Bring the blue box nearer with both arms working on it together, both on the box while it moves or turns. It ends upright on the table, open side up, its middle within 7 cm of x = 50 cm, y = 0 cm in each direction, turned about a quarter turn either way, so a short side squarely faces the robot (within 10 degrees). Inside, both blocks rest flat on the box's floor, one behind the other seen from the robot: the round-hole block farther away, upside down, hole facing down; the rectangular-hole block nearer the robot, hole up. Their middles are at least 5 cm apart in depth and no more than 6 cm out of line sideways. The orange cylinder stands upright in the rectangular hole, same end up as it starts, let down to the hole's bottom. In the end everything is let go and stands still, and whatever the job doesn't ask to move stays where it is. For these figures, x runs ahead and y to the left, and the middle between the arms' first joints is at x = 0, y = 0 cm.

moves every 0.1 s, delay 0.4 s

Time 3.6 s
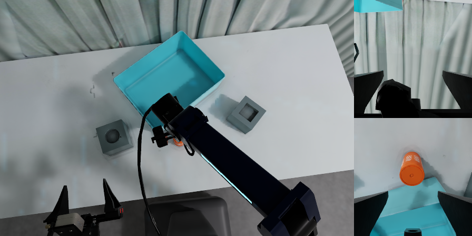C574 R500681292493598519406500465078 L444647254484508598402506483096

R501506498
R501506498
R501506498
R501505498
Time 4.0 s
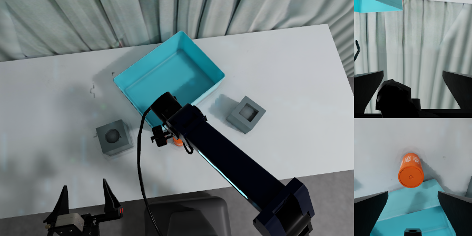C574 R499682292493598516406499465078 L444647254484508598402506483096

R501503499
hold
hold
hold
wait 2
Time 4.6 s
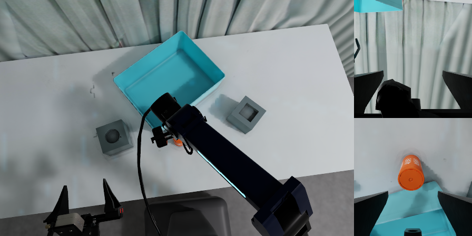C574 R500684292494599515406500465078 L444647254484508598402506483096

R501510498
R501519496
R501525495500500500490
R500525497500500501490
R500520498501501501494
R500515499
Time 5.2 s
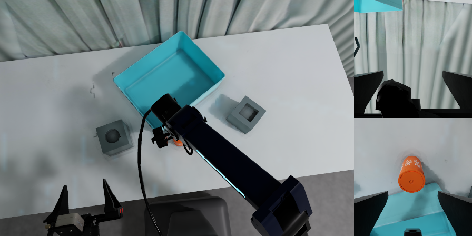C574 R500687291495599515407500464078 L444647254484508598402506483096

R499509500
R499506500
R499503500
R500502500
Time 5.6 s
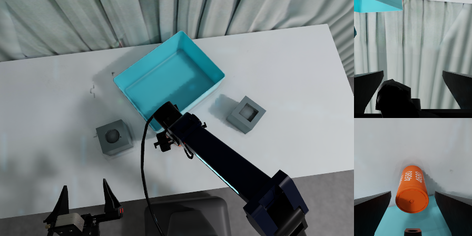C574 R501695289495599515407500464069 L444647254484508598402506483096

R500502500500501500460
R500501500500501500460
R500501500500501500460
R500500500500500501460
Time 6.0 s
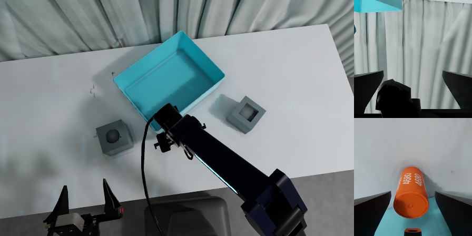C574 R501696289494599515407500464069 L444647254484508598402506483096

R500500500500500501460
R499500500500500501460
R500486500499501500490
R500472500499503500490
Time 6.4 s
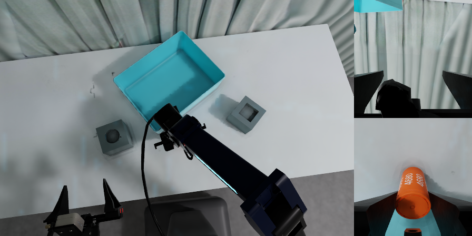C574 R501696289495599515407501464046 L444647254484508598402506483096

R506457502500508500490
R511448505501513501490
R526452510501517500490
R539459513500519499490
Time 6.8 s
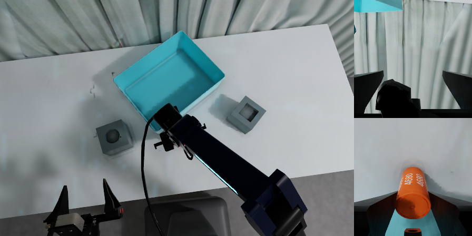C574 R501695289495599514406500465046 L444647254484508598402506483096

R544474514500517498490
R542485514500514499490
R536491512500512499490
R536493511500512499490
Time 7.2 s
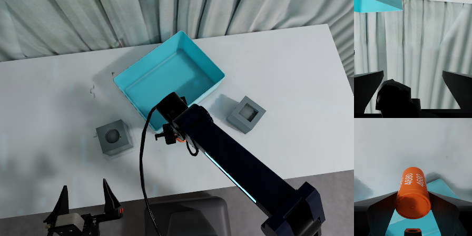C574 R505679291496599515402499480046 L444647254484508598402506483096

R537493512501512500490
R537493513501512500490
R536493514502512500490
R535493514501512500490
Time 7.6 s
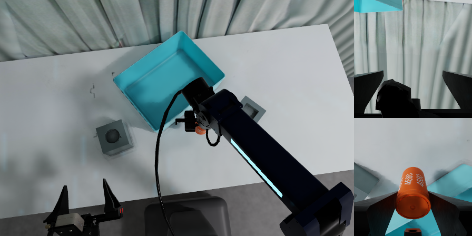C574 R521674297500599515400500499046 L444647254484508598402506483096

R535492513501511499490
R536492513501511499490
R537492513501512499490
R535492513501511499490
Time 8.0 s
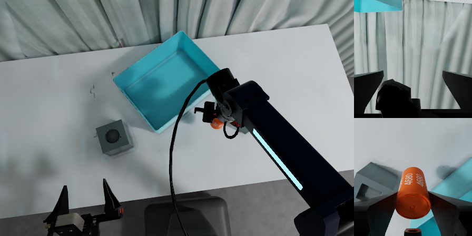C574 R534673302502599515401500515046 L444647254484508598402506483096

R531494511501509499490
R524496508500507499490
R520497506500506499490
R516497505500505499490
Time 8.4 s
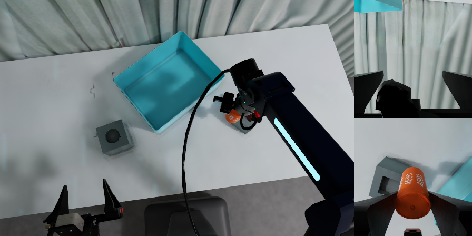C574 R549671308504599515405499532046 L444647254484508598402506483096

R512497503500503499490
R509500502
R507502502
R506504502
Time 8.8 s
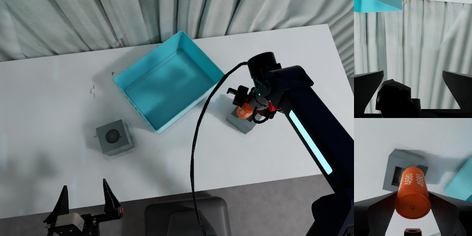C574 R556671310505599514408499539046 L444647254484508598402506483096

R506505502
R506505502
R506504502501500499490
R504502502
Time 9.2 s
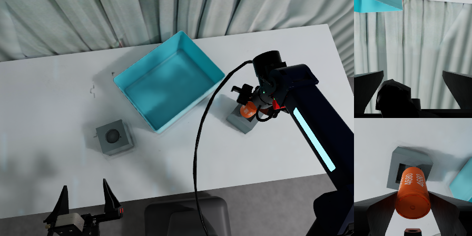C574 R559672311506599514409500541046 L444647254484508598402506483096

R503499501
R502498501
R502498501
R502498501
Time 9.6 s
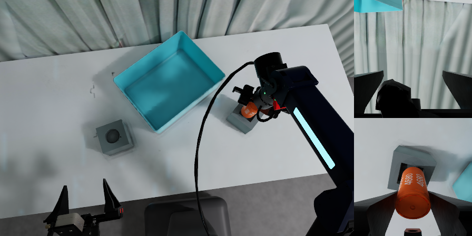C574 R560674312506599514409500542046 L444647254484508598402506483096

R502498501
R502498501
R502498500
hold
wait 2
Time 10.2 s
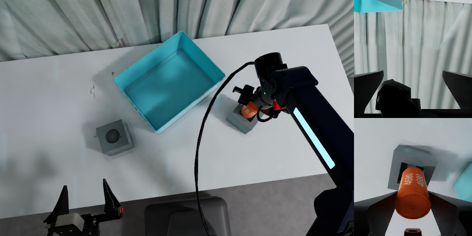C574 R560674312506599514409500541046 L444647254484508598402506483096

hold
R501500500
R502501500
R501504500
R500506500
R500508500
R500509501
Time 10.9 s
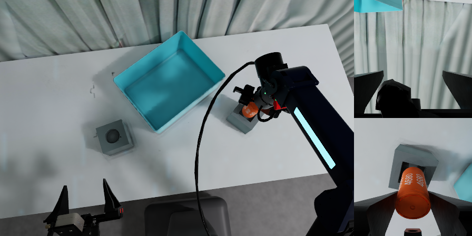C574 R561674312507599514409500541046 L444647254484508598402506483096

R499509501
R499507501
R500509500
R500511500
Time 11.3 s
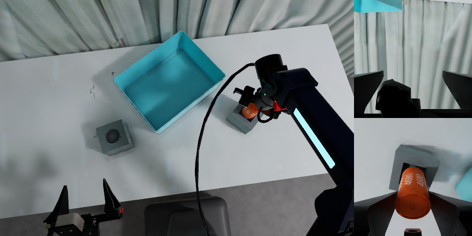C574 R561676311507599514409500541046 L444647254484508598402506483096

R500512500
R499508500
R499505501
R500504500
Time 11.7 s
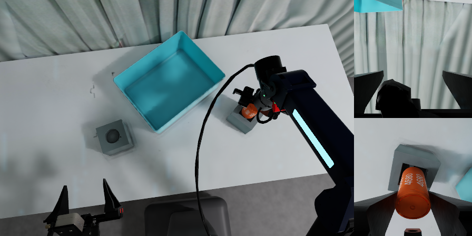C574 R561678312507599515409500541046 L444647254484508598402506483096

R500504500
R499504500
R499503500
R500503500
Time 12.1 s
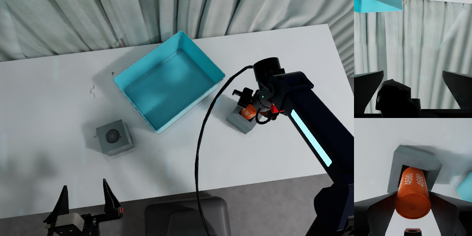C574 R561679312507599515409500541046 L444647254484508598402506483096

R500502500
hold
hold
R500501500500500500523
R500501500500500500523
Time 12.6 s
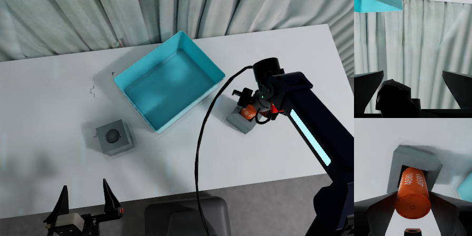C574 R561680312507599515409500541046 L444647254484508598402506483096

R500501500500500500520
hold
hold
hold
hold
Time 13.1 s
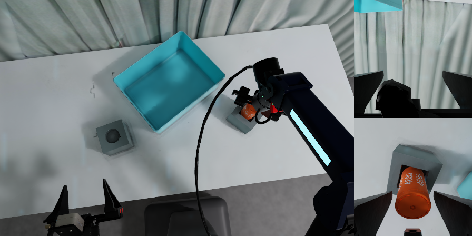C574 R561680312507599515409500541067 L444647254484508598402506483096

R500493499 L501505513496499498500
R500486499 L502509525492497496500
R500480500 L502505533491495494500
R500476501 L501499536493493493500
R500480500 L500499528495495495500
R499479500503503499500 L500502527494495495500
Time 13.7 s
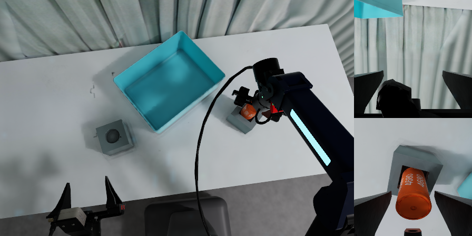C574 R561680311507599514409500541067 L444651257484516597402506483096

R498476500504506499500 L502506532491495494500
R498476501505506499500 L502508529491495494500
R491482506506507498500 L502510529490495494500
R484487510507508498500 L502513531487495493500
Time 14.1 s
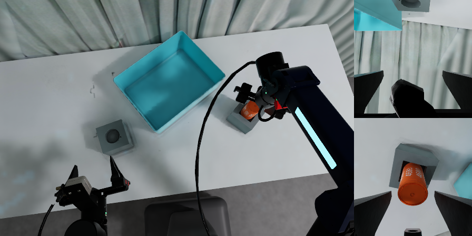C574 R561673312507599515409500541067 L445654268480530593403510476096

R481491511506508498500 L502512528488495494500
R481499512506508498500 L502514527488495494489
R482505513506509498500 L502516530486495494489
R483505512506508498500 L502514526488495494494
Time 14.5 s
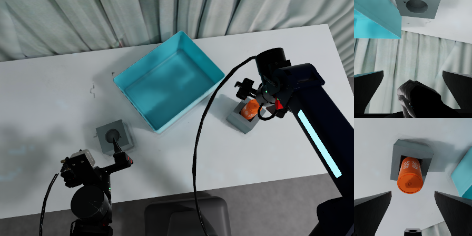C574 R559667313511597520412500547067 L446657280477543587406513469096

R481504514507509498494 L503515526487495494488
R480504516508510498494 L503516529486495493489
R482504513507508498500 L503515526487496494494
R481505513507508498492 L503517525487496494488
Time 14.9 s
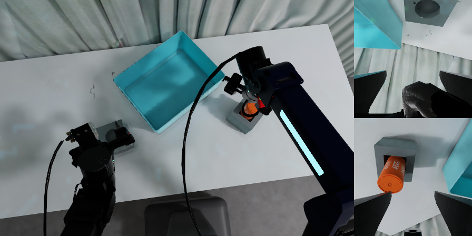C574 R550668318516595526417499555067 L448662293477559577409515461086

R481505515507509498493 L503518528485495494488
R482505513506508498500 L503516524487496494493
R483505511506508498490 L503517523486496494482
R484504511506509498490 L503518527484495493483
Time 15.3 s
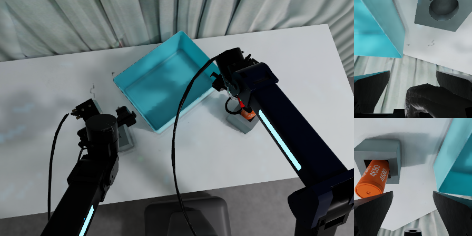C574 R544670322521593531421497561061 L449665303478570568412516455073

R486504509505508498495 L503517523486496494490
R489505506504507498500 L502518516487496495500
R492505506504506498500 L502517515488497496500
R494505506504505498500 L501516513489497496500
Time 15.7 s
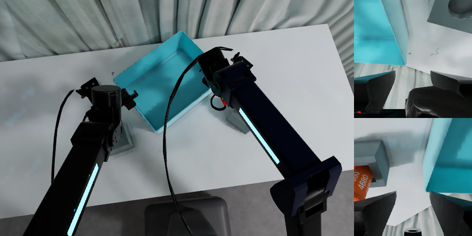C574 R536672327526589537427493568050 L451669315480581555416515448052

R494504504503504499500 L501515509490497497500
R497502502501503499500 L500511503493498498500
R499502501501503499500 L500512500494499499500
R500504501501503499500 L500513501495499499500
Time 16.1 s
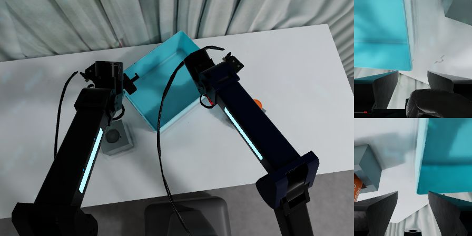C574 R531675331530587540432491573047 L452673325484589542420513442047

R499505501502502499500 L500515502495499499500
R499505501 L500515501495499499500
R499504502502502499500 L500514502495499499500
R499503502502503499500 L500513502495499499500
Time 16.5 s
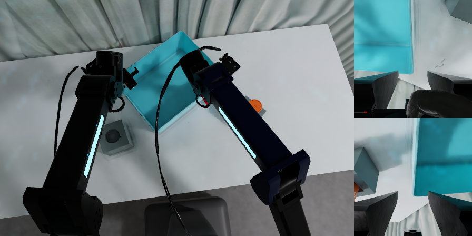C574 R530676331532586540434490574047 L452675327485592537421512440047

R499503501502503499500 L500513500495499499500
R499502500 L499510498496499499500
L499508497497499500500
L499507498
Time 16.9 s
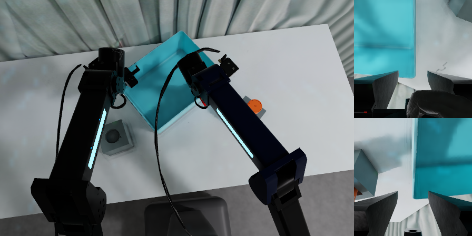C574 R529678332533585541435489575047 L453678329487593534422511439047

L499507498
L498507498
L498505498
L499503499
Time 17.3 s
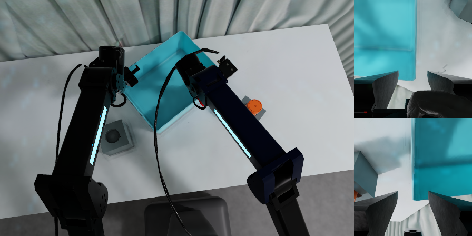C574 R529678332534585541436489576047 L453679329487594532423511438047

hold
hold
hold
hold
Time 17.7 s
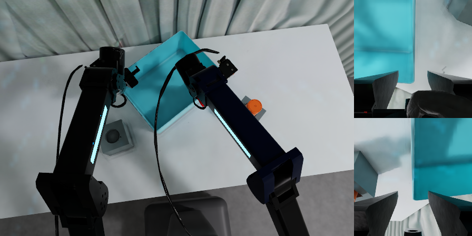C574 R529678332534584541436488576047 L453680328487594530423510437047

hold
R504509505 L499510504
R508519509 L497519507
R511527513499500500489 L496526509500501500489
R512528514499499500489 L495525510501501500489
R508523512499498500485 L497520511501501500485
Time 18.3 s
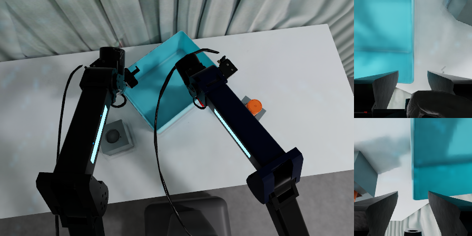C574 R529679332534584542436488576047 L453681328487594530423509437047

R505517510500498501490 L499516510501501499490
R501510505500499501467 L500508505501501499468
R500504503500499501472 L501502503501501499472
R499501500499499501486 L502499502501501499486
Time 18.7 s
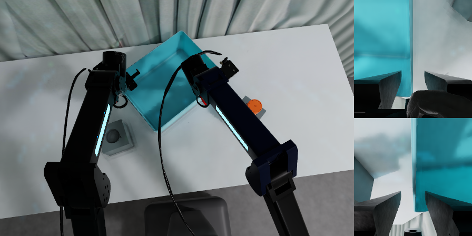C574 R533688336536584541437489577035 L451690331486595529423508437035

hold
hold
hold
R501494501499498501497 L503492497500499500498
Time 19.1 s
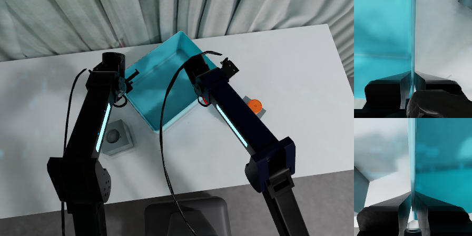C574 R534691338535584541437489577003 L450694333487595530423509437003

R503487502499496501497 L505485494500498500498
R508482506498492500497 L512482484500493500498
R512479509498489499497 L517480477500490500498
R514482513500486498497 L522483474502487500498
R514485515502485498497 L523487472502485500498
R509488515503487499497 L519490477502487501498
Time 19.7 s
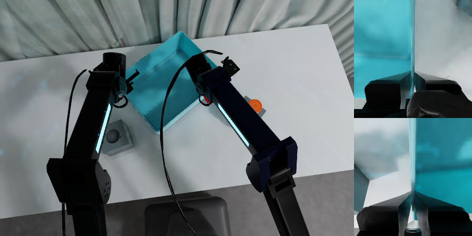C574 R535690338533585540434490575003 L451692330486595528425508435003

R506489515503487499497 L519492478503486501498
R505490516504485500497 L520493475503485501498
R504490515504486500497 L519492478503486502498
R501489515504486500497 L519492478503486501498
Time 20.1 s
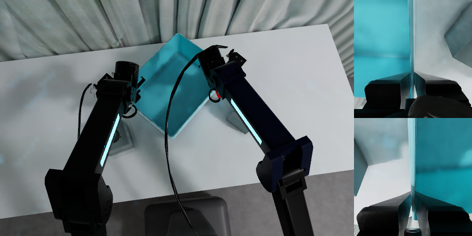C574 R540687341527587542423493563003 L458689319482595524436508424003

R497489516504485501498 L519493474502484501498
R497490513503486501498 L515494477502485501498
R496491513503485501498 L517494476502485501498
R493491514503484501498 L518494473502483501498
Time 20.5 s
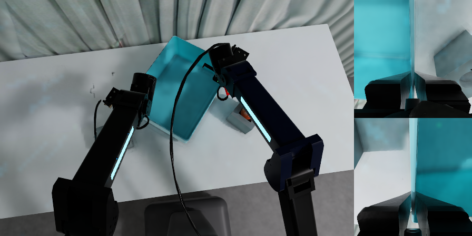C574 R543687345519587546413493548003 L467688309478595521451508413003

R492491513504486501498 L514493477501486502498
R490492513504485501498 L515494476501485502498
R486493513504483501498 L517495472501483502498
R486494512503486501498 L513495477501486502498
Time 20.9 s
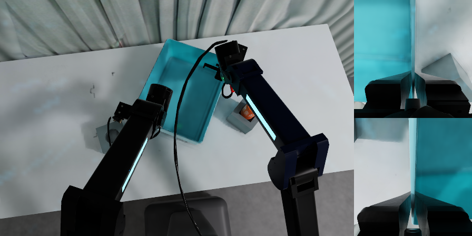C574 R543687347511587548406493534003 L474688300475595518465508407003

R483495511503485501498 L513496478501485502498
R480496510503484501498 L515498474500483502498
R479503508503483501498 L516504473500483502498
R480508507503485501498 L514509477500485501498
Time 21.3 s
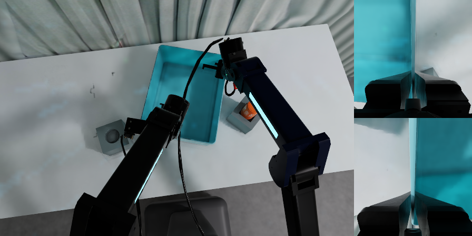C574 R540687350501587550401493514003 L482688290472595512484508402003

R485510507503490501498 L508512486500490501498
R489508506503494501498 L503511492500494501498
R493503507504497501498 L500507497501497501498
R494499507504498501498 L499504499
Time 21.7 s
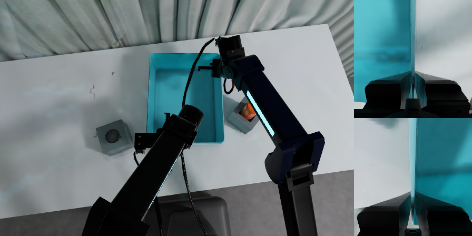C574 R536688351492587549400492498003 L488689283469595508500508400003

R495498505503499501535 L498501498500498501535
R496498504502499501535 L498499498500499501535
R497498503502499501525 L498499497499499501525
R497498503502499501506 L498499497499499501506
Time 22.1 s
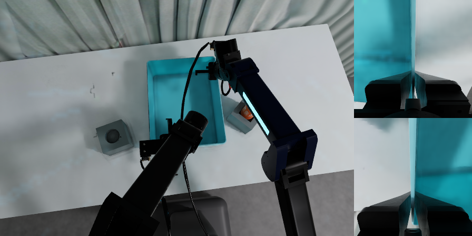C574 R533692352489587549401492492003 L490694281469595506507509401003

R497499502 L497499497
R498498502 L498499497
R498498500 L498499498
R501485493 L503486498
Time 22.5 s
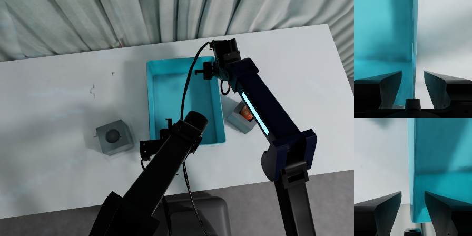C574 R533692352488586550401492491036 L490694281469595507508509401036

R503472486 L508473498
R504459484 L513463497
R504457483 L514460495
R503476488 L507476495
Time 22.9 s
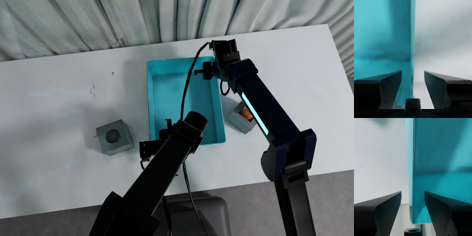C574 R533692351488586550401492491036 L489693280468595505508508401036

R502493494 L502490496
R502504496 L500499498
R501504497
R501501499
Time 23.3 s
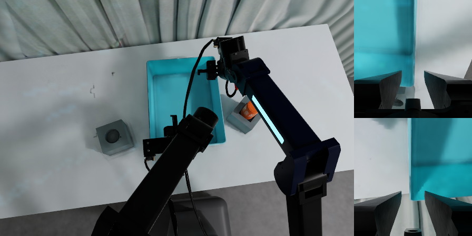C574 R534678346487584552401491490036 L494681280468595506508509401036

hold
hold
hold
hold
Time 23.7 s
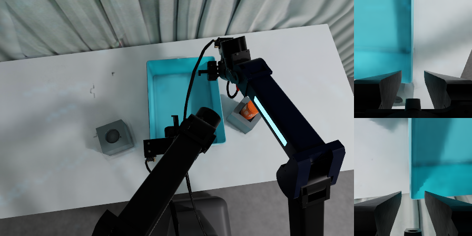C574 R534678345487585551401491490036 L494680279468594506508509401036

R509495490500496501500 L489501502502499496500
R518491480500491502500 L477501504503499492500
R523485476502488503520 L471500509505498488520
R525483478503486504520 L472499511507499487520
R519486480503487503512 L478500509506500489512
R517487478502486503522 L479500509507500489522
R519487476502485503521 L477500509507500488521
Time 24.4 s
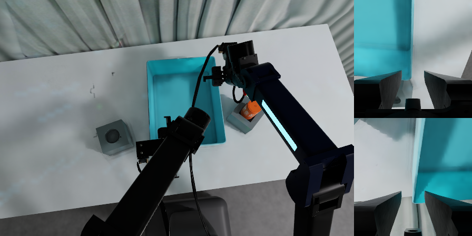C574 R538677339483586549402490484040 L488680279473596506511509401040

R522485475502485504512 L475499510507500487511
R522486474502485504522 L474499511507500487521
R521487471501484504521 L475499510507500487520
R520487471501484503512 L475499510507500488512
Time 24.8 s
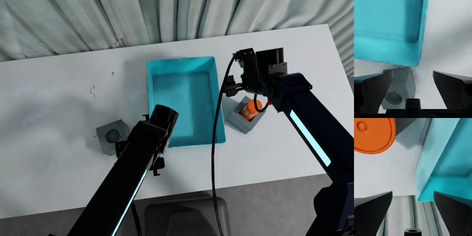C574 R548672330473584547406486469070 L478681281487598511516513402070

R520496471501484504500 L473498511508500487500
R520505470501483504500 L471498511509500487500
R517510473501485504500 L475498510508500489500
R508516484501486503500 L479498509507501490500
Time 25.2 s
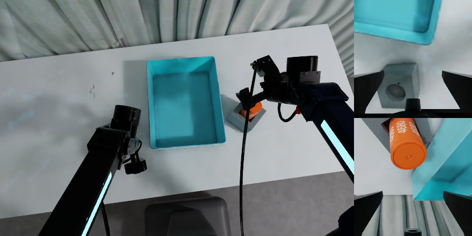C574 R557666321461582543413483454095 L467681284502599517523516404095

R499520493502487504500 L483499508507501491500
R496523496501489504500 L485500507506501492500
R497520498501492503500 L487501507505501494500
R498510499501495502500 L493501505503501497500
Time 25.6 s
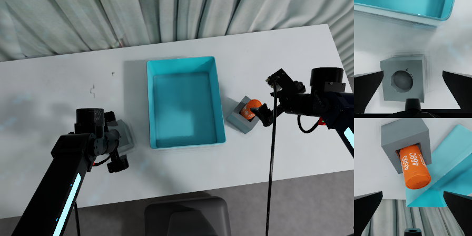C574 R566668311452580536423481439096 L456681286517596524529519406096

R498508498501495502500 L496502505503501498500
R498509498501496503500 L496503506504501498500
R497510499500496503500 L495504506504501497500
R497509499500496503500 L494504504503501498500
